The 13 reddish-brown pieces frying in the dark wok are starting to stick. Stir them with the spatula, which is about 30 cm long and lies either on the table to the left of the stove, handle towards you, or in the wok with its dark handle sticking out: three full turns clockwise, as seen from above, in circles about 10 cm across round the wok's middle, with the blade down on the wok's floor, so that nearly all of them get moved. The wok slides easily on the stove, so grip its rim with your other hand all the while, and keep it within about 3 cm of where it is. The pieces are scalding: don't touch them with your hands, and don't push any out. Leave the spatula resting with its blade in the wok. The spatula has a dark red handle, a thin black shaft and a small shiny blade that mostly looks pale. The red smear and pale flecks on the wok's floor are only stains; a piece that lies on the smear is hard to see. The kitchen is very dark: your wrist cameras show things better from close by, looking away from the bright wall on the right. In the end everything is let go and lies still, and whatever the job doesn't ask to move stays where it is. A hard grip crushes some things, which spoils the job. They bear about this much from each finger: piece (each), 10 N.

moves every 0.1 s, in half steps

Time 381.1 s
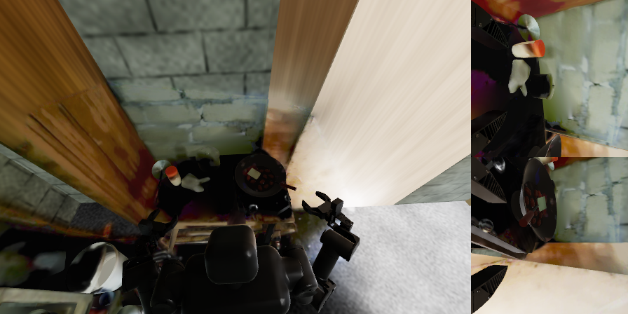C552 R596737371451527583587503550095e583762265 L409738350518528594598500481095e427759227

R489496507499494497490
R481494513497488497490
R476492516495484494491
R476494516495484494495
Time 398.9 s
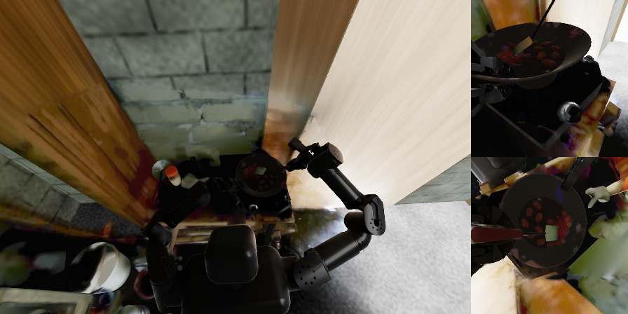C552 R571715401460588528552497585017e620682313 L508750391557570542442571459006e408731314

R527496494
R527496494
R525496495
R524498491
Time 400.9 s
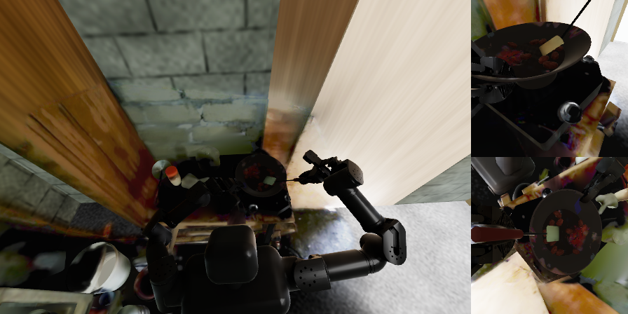C552 R583716381460588528553497585017e629685293 L508750391557570542442571459006e408731314

R479496481
R483494482
R482494484
R484494485
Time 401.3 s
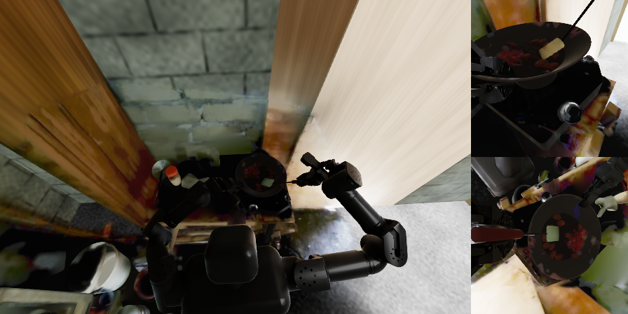C552 R580716378460588528553497585017e630685292 L508750391557570542442571459006e408731314

R487494488
R486494491
R483496493
R483494495
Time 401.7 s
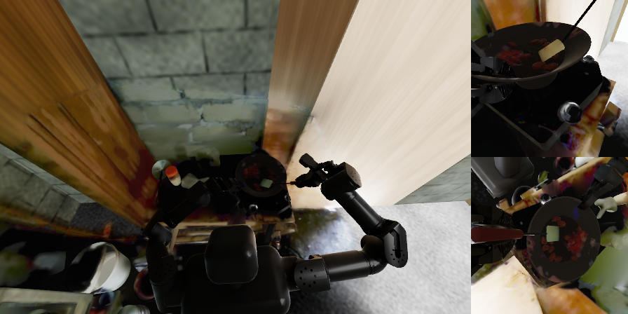C552 R578716376460588528553497585017e630685292 L508750391557570542442571459006e408731314

R485494495
R484494497
R487496496
R487496496
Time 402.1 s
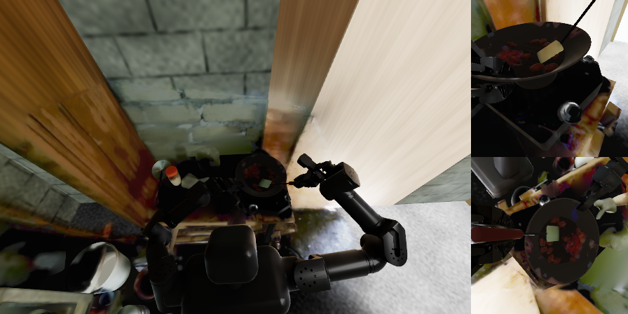C552 R576716376460588528553497585017e629685293 L508750391557570542442571459006e408731314

R487494496
R487494496
R487494496
R487496496
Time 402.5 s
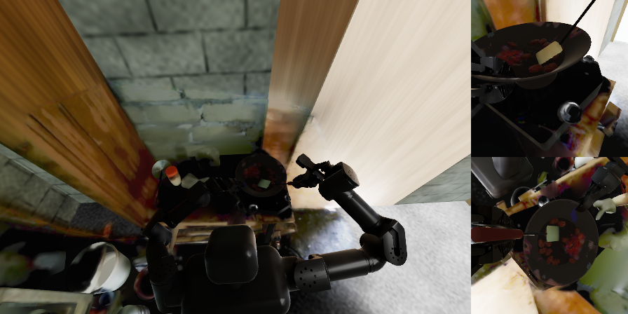C552 R575716376460588528553497585017e629684293 L508750391557570542442571459006e408731314

R487496496
R487494496
R487494496
R487494496
